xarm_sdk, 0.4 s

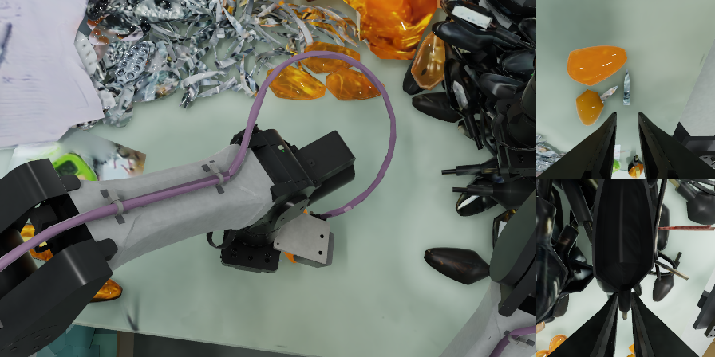R 360 -354 91, -14 -15 -98, -98 -11 16, 16. L 211 -23 61, -1 2 -100, -100 0 1, 27. Camera 4 -3 839, 36 -4 -93, 13 -99 9
right.set_servo_cartesian([359.6, -353.7, 91.4, 170.8, -7.3, -82.5])
right.set_gripper_position(148)
left.set_servo_cartesian([210.7, -22.6, 61.2, 179.3, 1.0, -90.3])
left.set_gripper_position(259)

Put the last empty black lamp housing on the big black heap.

right.set_servo_cartesian([359.6, -353.7, 91.4, 170.8, -7.3, -82.6])
right.set_gripper_position(0)
left.set_servo_cartesian([210.9, -22.6, 44.6, 179.7, 0.6, -91.5])
left.set_gripper_position(252)
